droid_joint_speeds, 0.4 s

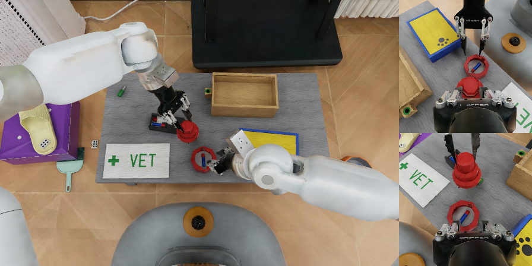R joints -6 37 -58 122 99 -41 39, 383 -46 345, 32 37 -87, 65 -75 -8, 40. L joints -37 -68 98 -72 -48 -13 66, 468 35 402, -31 -36 -88, -76 65 0, 36. Camera 155 -4 1198, 34 0 -94, -1 -100 0

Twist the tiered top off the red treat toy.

[0.26, 0.21, -0.27, 0.08, 0.63, 0.24, 0.70, 0.60, 0.00, 0.00, 0.00, 0.00, 0.00, 0.00, 0.00, 1.00]
